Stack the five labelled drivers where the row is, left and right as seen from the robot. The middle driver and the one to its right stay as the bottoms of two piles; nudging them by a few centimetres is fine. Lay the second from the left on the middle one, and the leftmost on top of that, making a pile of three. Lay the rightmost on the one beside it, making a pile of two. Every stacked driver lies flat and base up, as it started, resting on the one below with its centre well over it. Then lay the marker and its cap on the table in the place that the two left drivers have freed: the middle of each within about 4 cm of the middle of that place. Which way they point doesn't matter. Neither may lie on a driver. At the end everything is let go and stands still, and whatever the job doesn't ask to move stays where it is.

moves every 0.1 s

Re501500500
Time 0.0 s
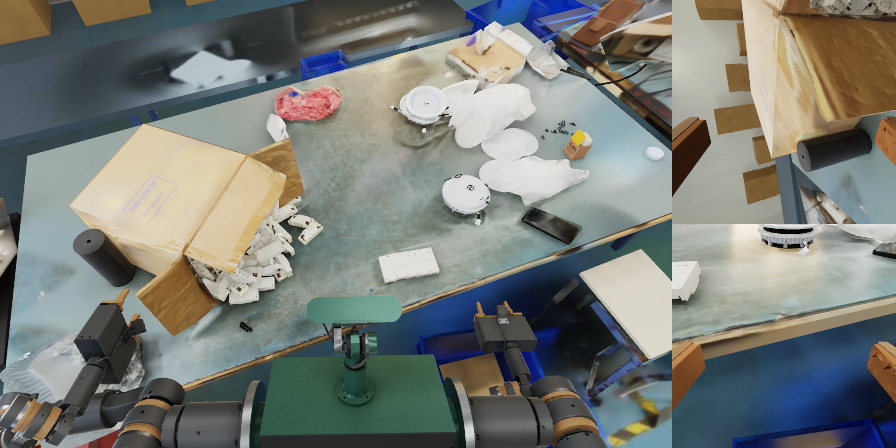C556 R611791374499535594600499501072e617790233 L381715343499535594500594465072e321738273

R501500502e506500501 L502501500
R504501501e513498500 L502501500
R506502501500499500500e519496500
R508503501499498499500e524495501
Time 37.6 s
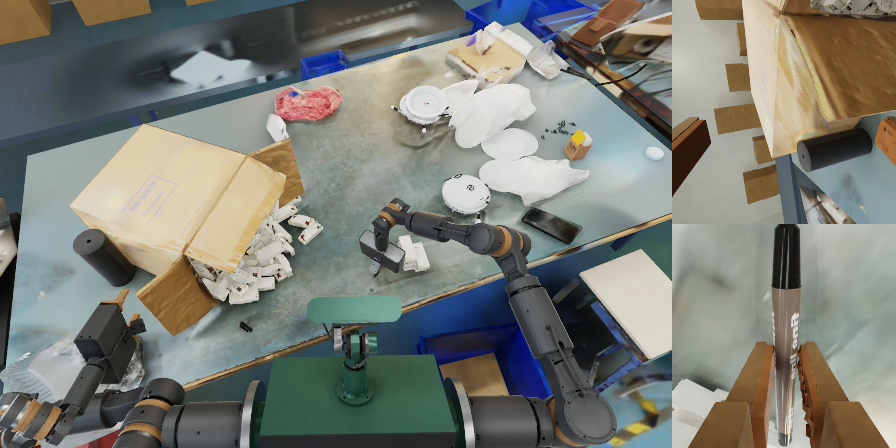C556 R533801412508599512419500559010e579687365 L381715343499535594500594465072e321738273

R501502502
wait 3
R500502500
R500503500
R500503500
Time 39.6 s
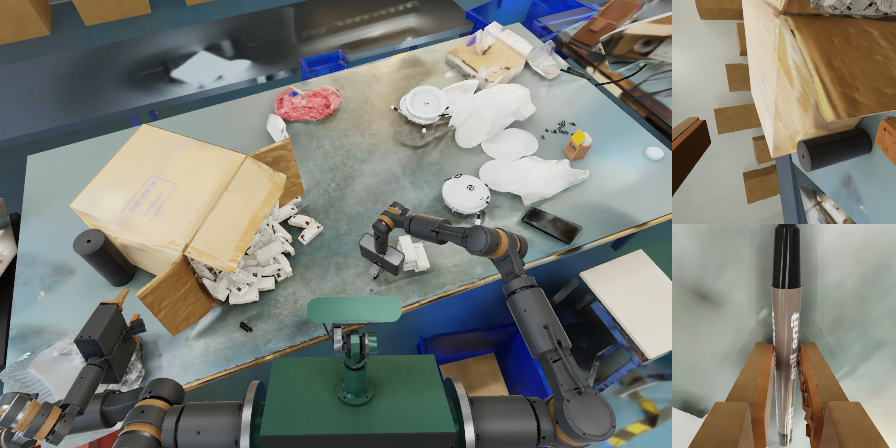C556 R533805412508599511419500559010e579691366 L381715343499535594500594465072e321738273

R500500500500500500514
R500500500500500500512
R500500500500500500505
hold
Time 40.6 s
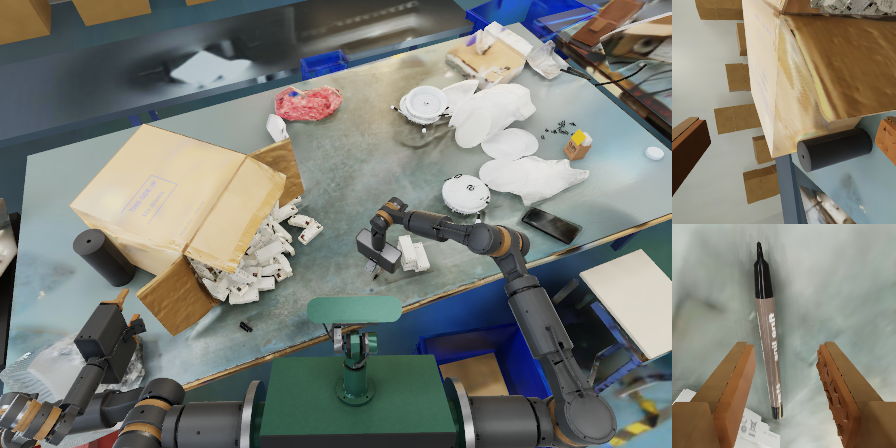C556 R529799411506599511422498562027e579687365 L381715343499535594500594465072e321738273

R469478485498514512500
R470479486498514511500
R483488492499508506500
R497497498
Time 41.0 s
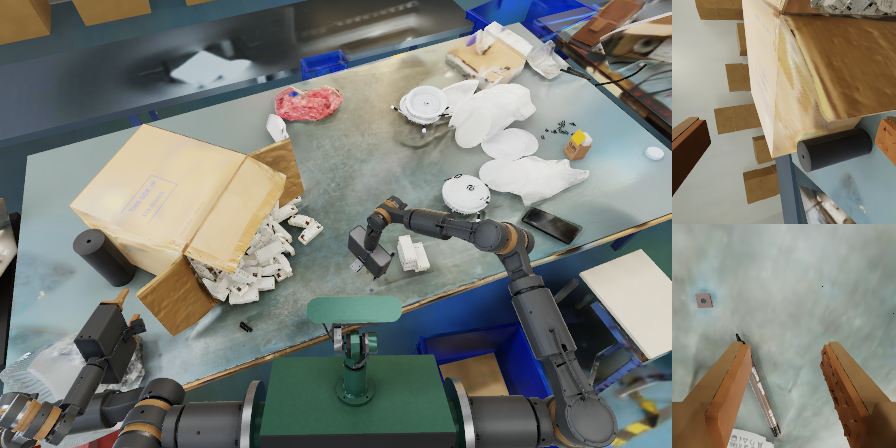C556 R517791405492599508435489576030e580681363 L381715343499535594500594465072e321738273

hold
hold
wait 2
R495501499e498500499
R482503494500501504500e494503499
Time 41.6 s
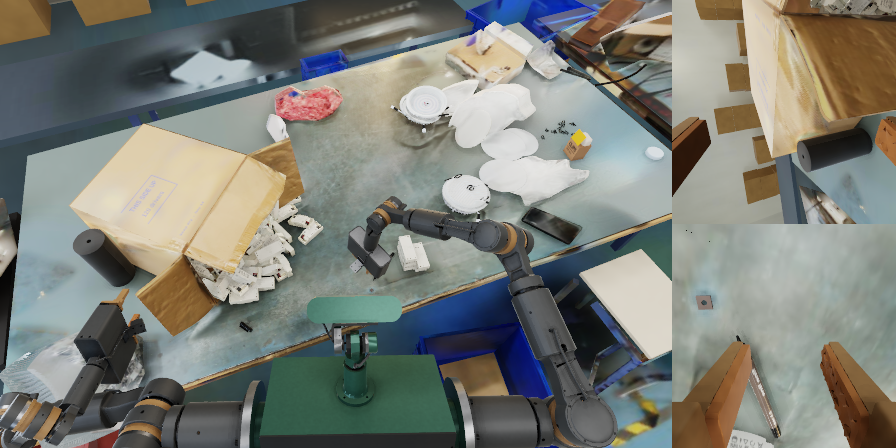C556 R515791405491599509436488576030e579682363 L381715343499535594500594465072e321738273

R465507487499502509500e491505499
R451509481498503512500e486508499
R439509475497505515500e482511498
R430507471496507518500e479513497
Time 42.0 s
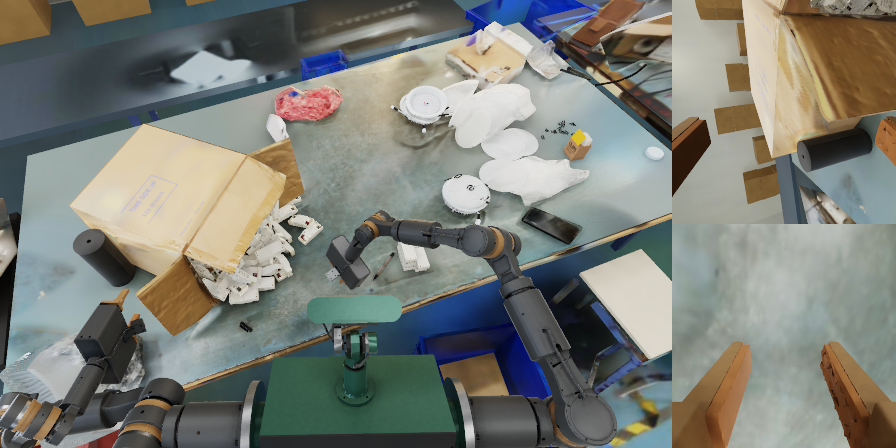C556 R492793396471595507446477581030e573685362 L381715343499535594500594465072e321738273

R423505467495509520500e475514495
R422503466494511520500e473516493
R422499465493514520500e472517492
R425496466493516520500e471517490
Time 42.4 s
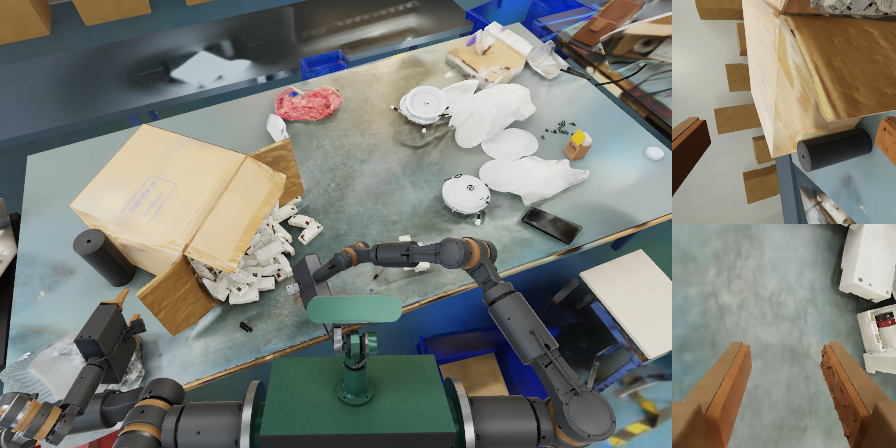C556 R458793382443582508472472592030e561692359 L381715343499535594500594465072e321738273

R434496469492517518500e471516488
R442496472491520516500e471516486
R452497475491521514500e473515485
R461500478492521512500e474514484
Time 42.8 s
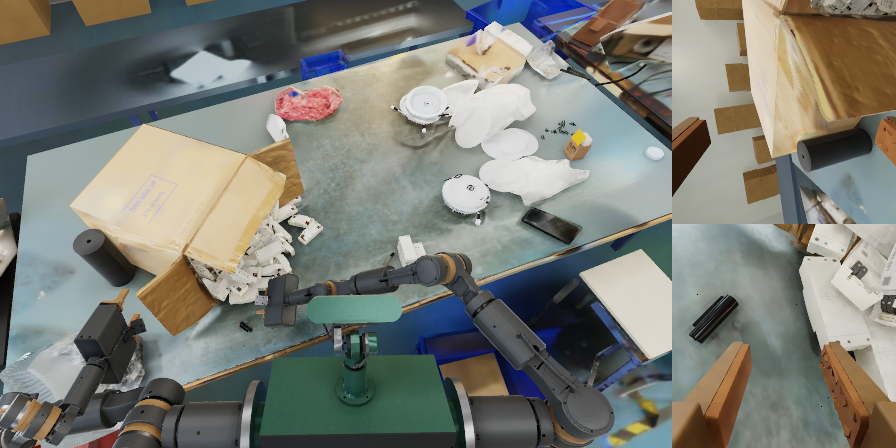C556 R434791372429568519509482598030e550698352 L381715343499535594500594465072e321738273

R471503480492522509500e475513483
R480504481493521507500e477511483
R489508482493519505500e481509484
R495508485494517503500e483508485
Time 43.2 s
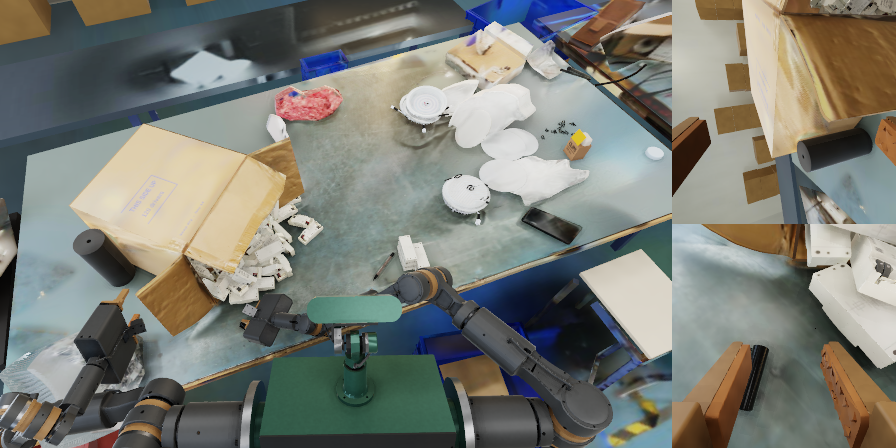C556 R427793365431564535541495591030e541703345 L381715343499535594500594465072e321738273

R499508485495515501500e486506486
R501507488496512500500e488505488
R502506490497508500500e492503492
R501504494499504500500e496502495
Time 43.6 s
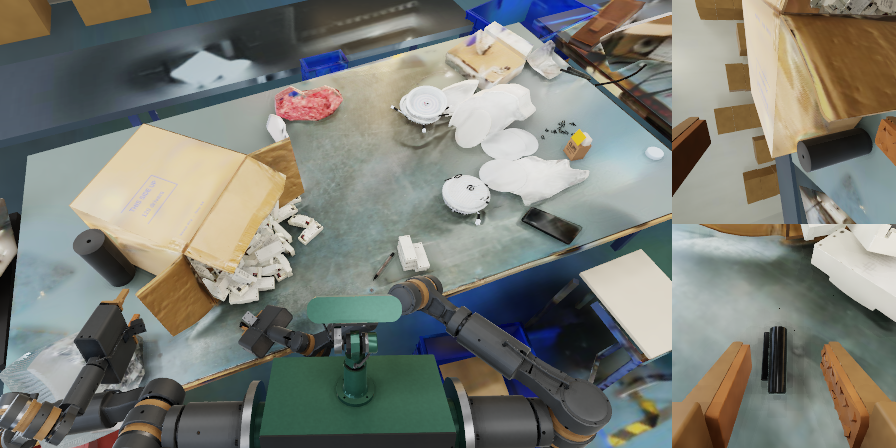C556 R428796361437565543556499583030e536705341 L381715343499535594500594465072e321738273

R500501498e498501498
hold
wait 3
R498503499
R496505499500501500500
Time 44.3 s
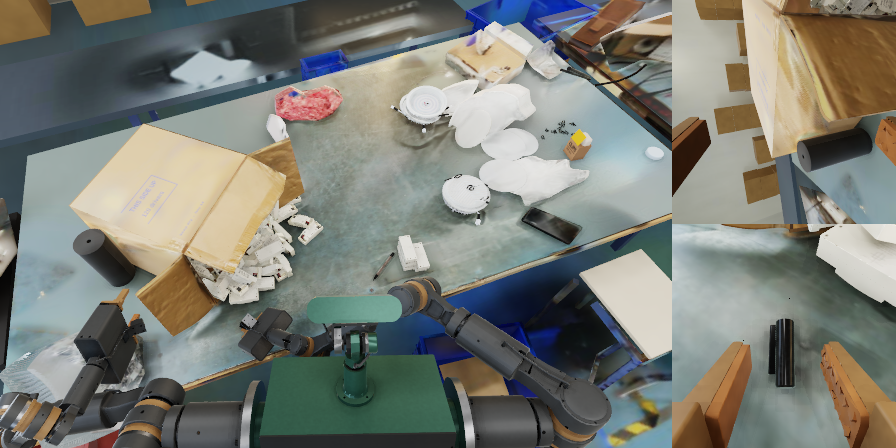C556 R427797360438566543556500583030e536706340 L381715343499535594500594465072e321738273

R496505498500502500500
R497504498
R498504499
R498505501
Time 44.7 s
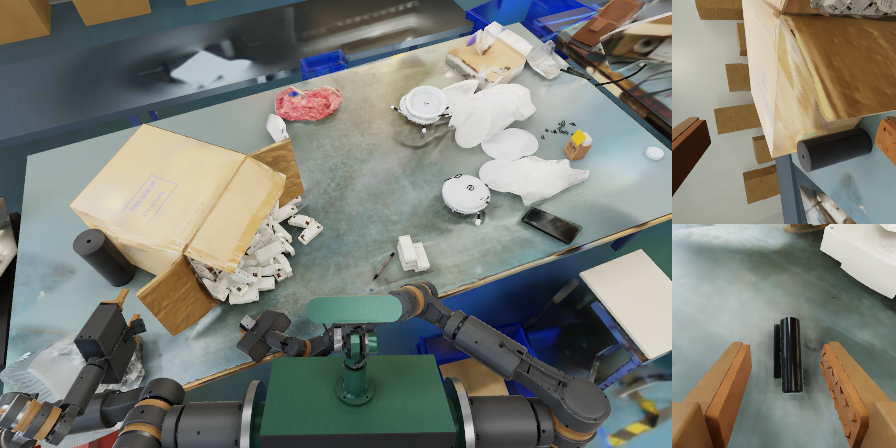C556 R426799360438565544558500582030e534708339 L381715343499535594500594465072e321738273

R498505501e502511504
R499504500e503511505
R500504500
R499503501
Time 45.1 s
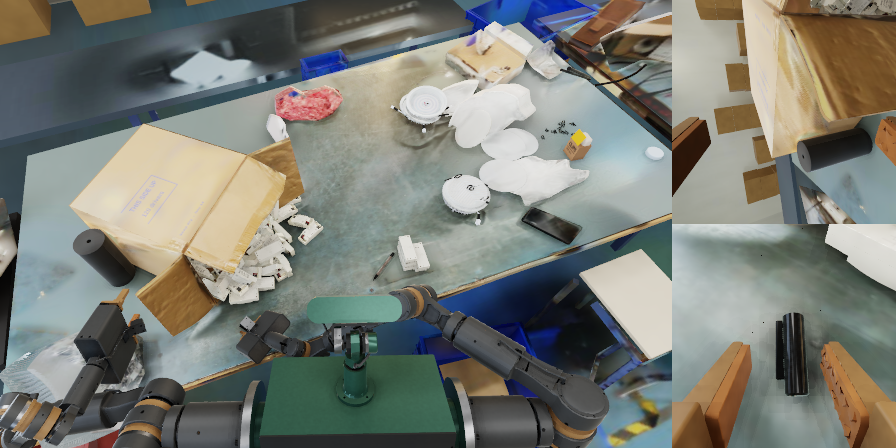C556 R426801360438566544558500582030e535712340 L381715343499535594500594465072e321738273

R499503501
R500502500
R500503500
R499504500e502509503
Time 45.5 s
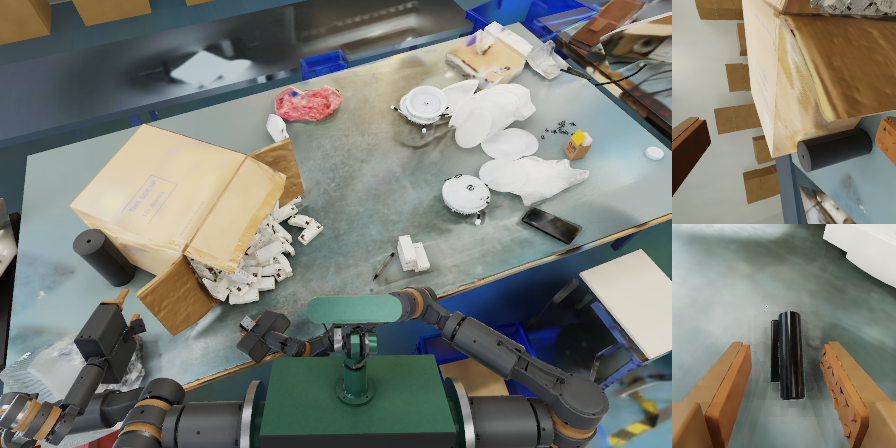C556 R425802360438565544558499582030e535713340 L381715343499535594500594465072e321738273

R499503500e503510504
R500504500
R500504501
R500503500
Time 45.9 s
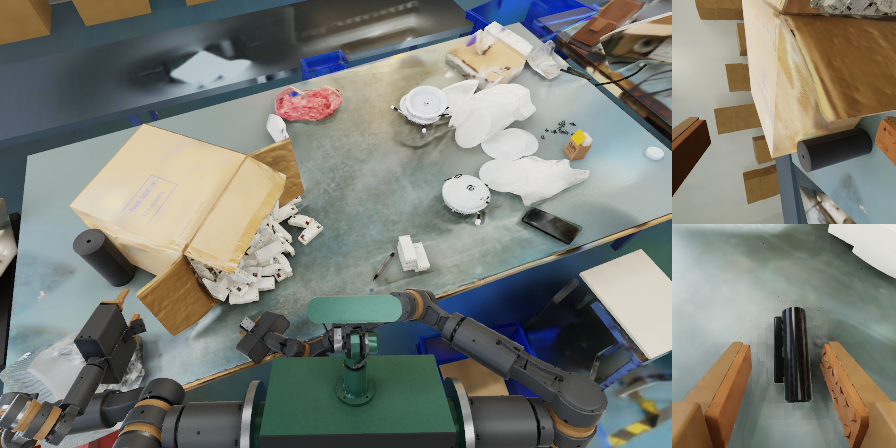C556 R425804360438566544558500582030e535716340 L381715343499535594500594465072e321738273

R499503500
R499502501
R500501500500500500477
R500500500500500500477
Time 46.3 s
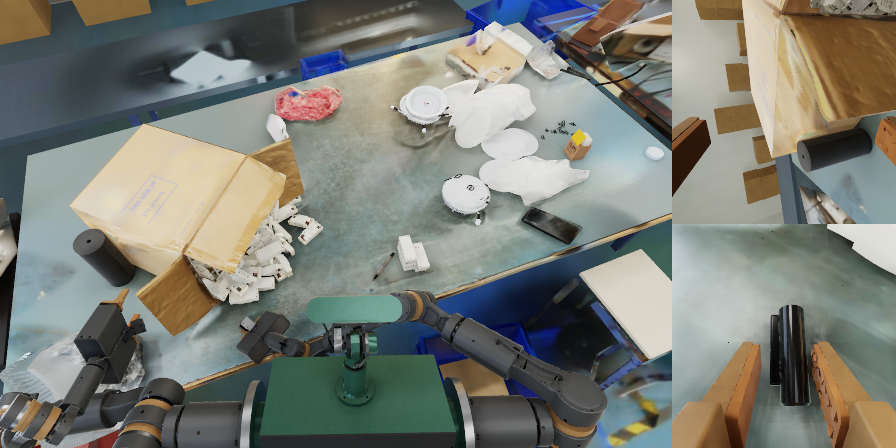C556 R425804360439565544558500582016e535717340 L381715343499535594500594465072e321738273

R500500500499500500486
hold
hold
hold
R500500500500500500504
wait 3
R503493497
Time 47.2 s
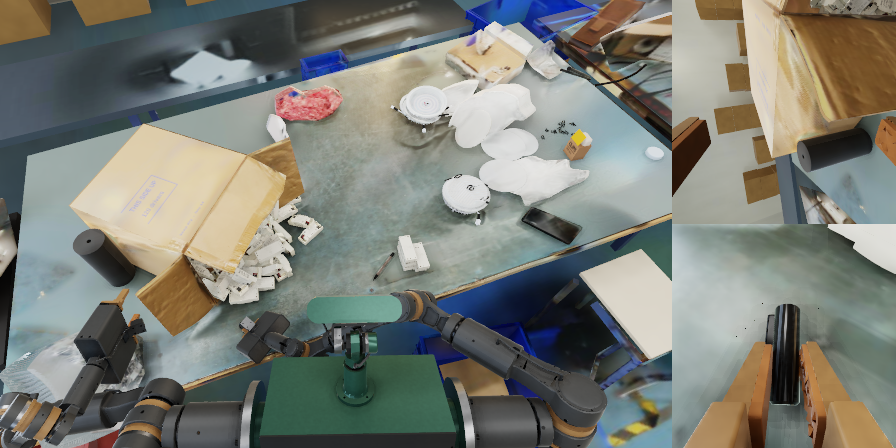C556 R425804360438566544558500582011e535715341 L381715343499535594500594465072e321738273

R505486494
R510476488
R515468481
R529467498501508500500
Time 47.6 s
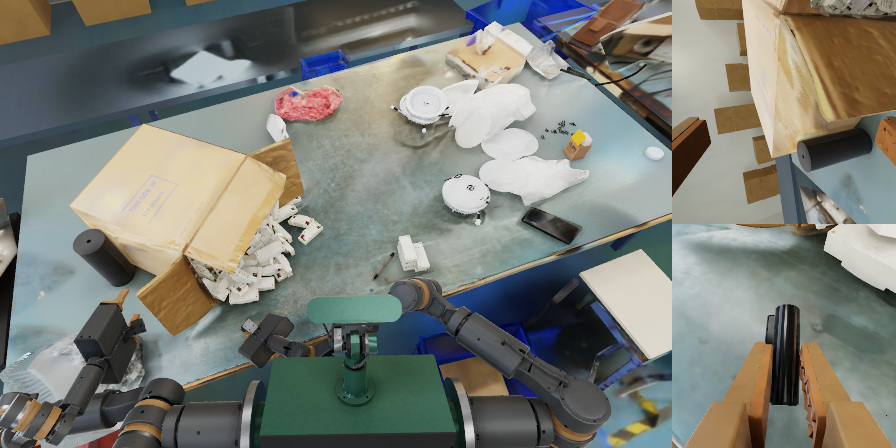C556 R431793355440566545560500580011e538705343 L381715343499535594500594465072e321738273

R540470516500517500500
R543471520500518500500
R543470522501518500500e516476509
R523485510500510500500
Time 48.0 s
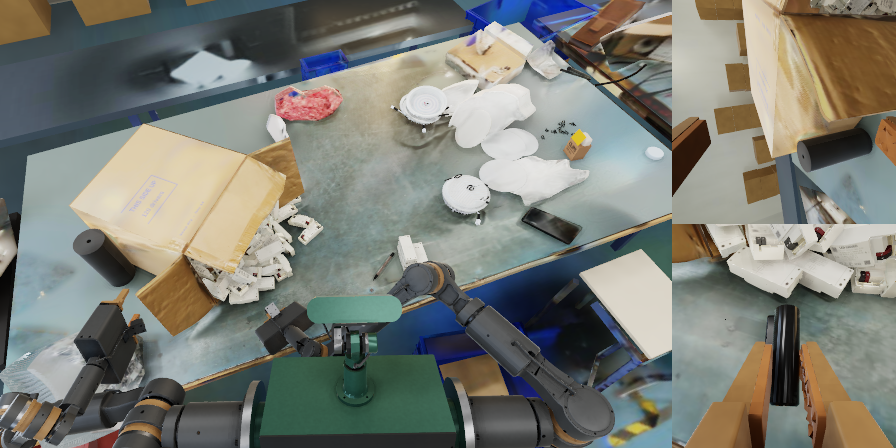C556 R448781363453565560578499562011e543694346 L381715343499535594500594465072e321738273

R504497502
hold
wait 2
R509503508500502500500e505499504
R534510530501506499500e517498514
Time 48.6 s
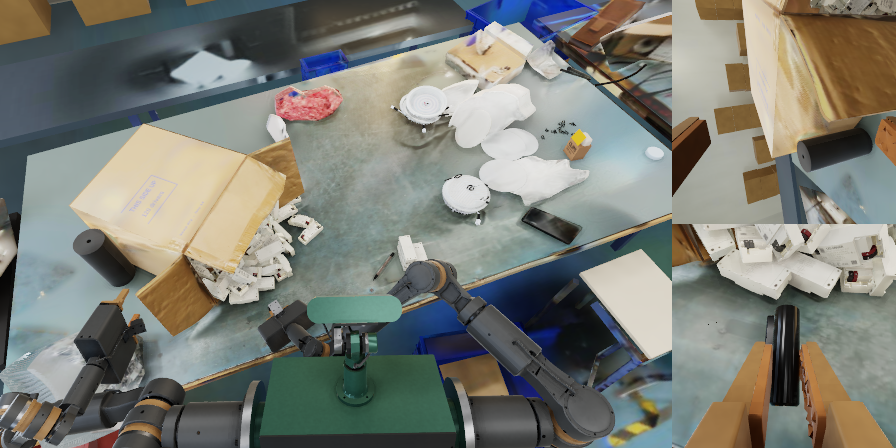C556 R452782367455565561580500560011e547693349 L381715343499535594500594465072e321738273

R566519556502513498500e532497525
R595524570502518498500e546495530
R618526573501521499500e557493532
R630524563500523500500e564492529
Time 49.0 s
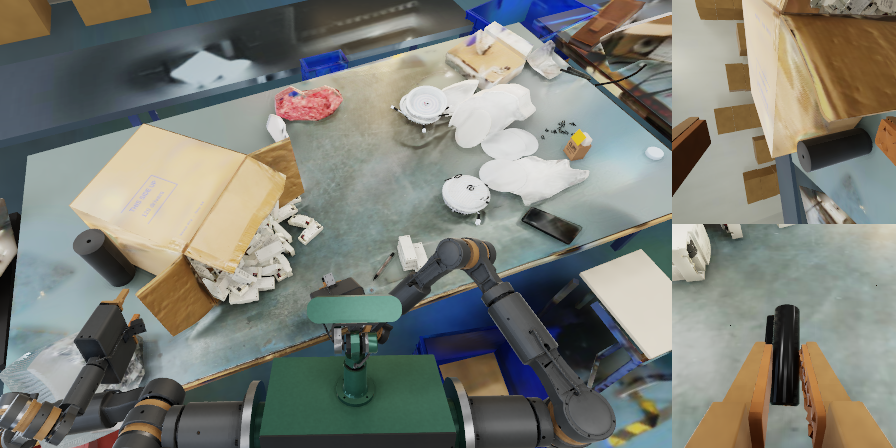C556 R495792395475565572594498535011e566691360 L381715343499535594500594465072e321738273

R630520547500523500500e564493523
R617515530499520500500e559493516
R593511517498516501500e548494510
R555506507499510501500e529496505
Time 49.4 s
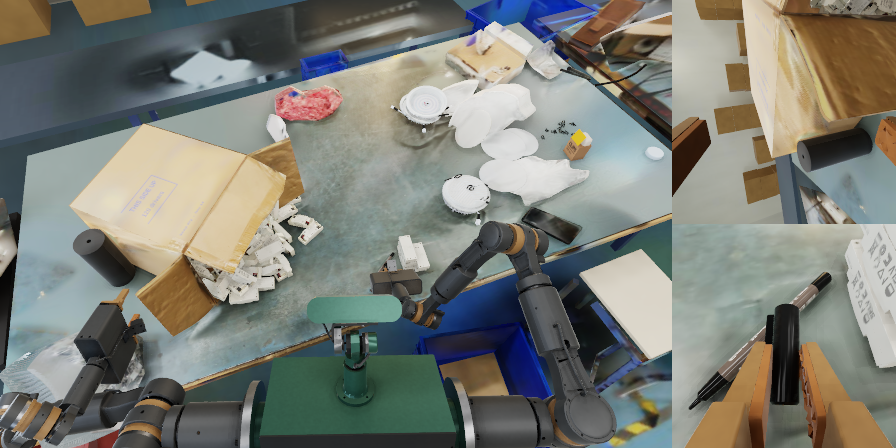C556 R539799407494566575600499508011e588689367 L381715343499535594500594465072e321738273

R521502503500504500500e511499502
R504500500
hold
hold
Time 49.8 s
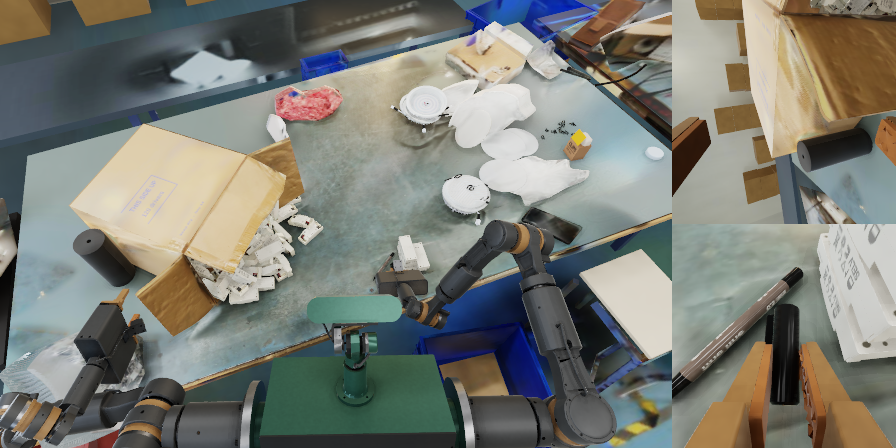C556 R542799407495566575600499507011e590689368 L381715343499535594500594465072e321738273

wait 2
R500502501
R499504501
R499505500
R499505500
R500504500
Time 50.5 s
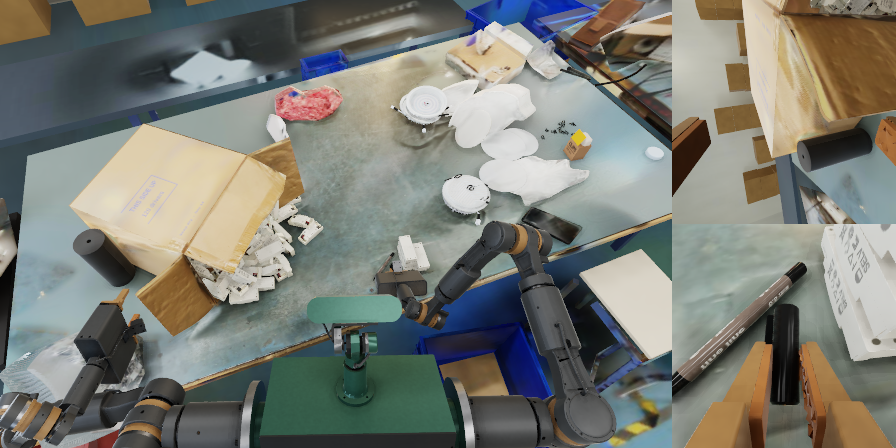C556 R541800407495566575600500507011e589690368 L381715343499535594500594465072e321738273

R500504500
R500504500
R500503500
R499502500
